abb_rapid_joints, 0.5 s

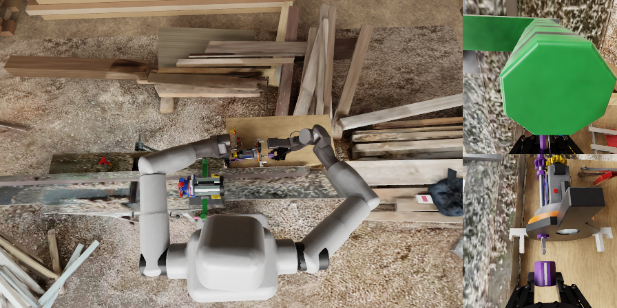R joints 71 53 -91 -73 27 4 63, 455 -224 122, -2 49 -87, 100 4 0, 27. L joints -94 4 127 -69 114 -42 34, 442 6 99, 3 -10 -99, 100 6 2, 11. Camera 55 -8 1349, 32 0 -95, -3 -100 -1
T_ROB_R: MoveAbsJ [70.9,53.2,-91.5,-72.9,26.7,3.7,63.2], vmax, fine, tool0;
T_ROB_R: g_MoveTo 27.5;
T_ROB_L: MoveAbsJ [-93.8,4.3,126.6,-68.9,113.8,-42.4,34.4], vmax, fine, tool0;
T_ROB_L: g_MoveTo 10.7;

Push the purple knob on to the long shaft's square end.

T_ROB_R: MoveAbsJ [70.6,52.2,-91.5,-72.0,27.0,3.2,63.6], vmax, fine, tool0;
T_ROB_R: g_MoveTo 0.0;
T_ROB_L: g_MoveTo 0.0;
